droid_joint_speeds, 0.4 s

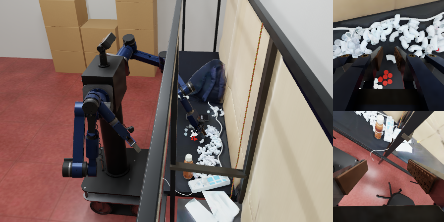R joints 87 -68 -147 87 141 -22, 237 -507 311, 55 0 -84, 47 -82 31, 75. L joints -3 99 -38 107 -57 121, 577 -52 56, 51 -13 -85, -22 -97 2, 25. Camera 491 -1559 1264, -9 82 -56, 99 10 0

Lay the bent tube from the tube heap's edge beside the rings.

[0.00, 0.00, 0.00, 0.00, 0.00, 0.00, 0.00, 0.10, 0.23, 0.37, 0.23, 0.27, 0.07, 0.69]
